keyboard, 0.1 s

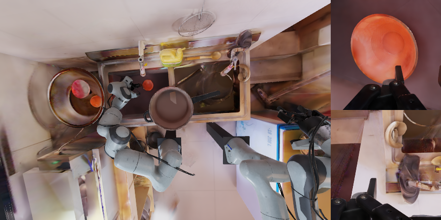R 529 643 -61, -4 88 47, -100 -2 -4, 88. L -343 1213 79, 38 92 10, -91 39 -15, 44. Camera 1314, -8 99 -12, 100 8 0

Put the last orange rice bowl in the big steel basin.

L> d4 f11 w1
